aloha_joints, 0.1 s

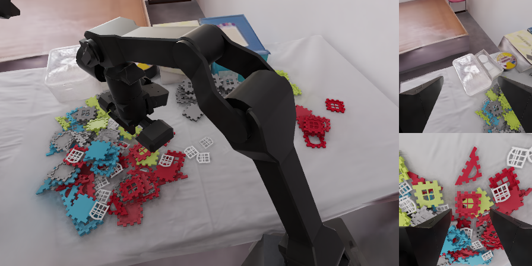R joints 59 126 108 -71 0 93, 222 28 64, 0 1 -100, -57 -82 -1, 57. L joints 1 70 73 -44 0 1, 353 345 278, 76 2 -65, 1 -100 -1, 86. Camera -97 -156 501, 63 9 -77, 15 -99 1
[0.021, 1.223, 1.275, -0.763, -0.002, 0.017, 1.00, 1.026, 2.197, 1.881, -1.247, 0.004, 1.630, 0.67]

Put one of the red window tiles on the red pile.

[0.021, 1.223, 1.275, -0.763, -0.002, 0.017, 1.00, 1.029, 2.214, 1.877, -1.224, 0.000, 1.634, 0.68]
